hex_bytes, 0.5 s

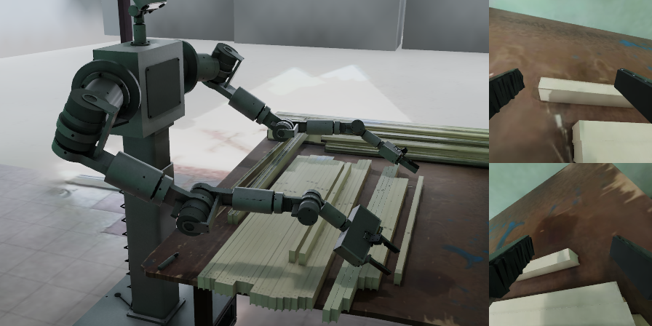R 430 813 1393, 79 59 -14, -46 43 -78, 75. L 737 822 2185, 79 47 -40, -36 -18 -91, 94. Camera 909, 0 34 94, 100 0 0

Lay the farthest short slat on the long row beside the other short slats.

84F7FA8C380080080038182E8018D980080080005B
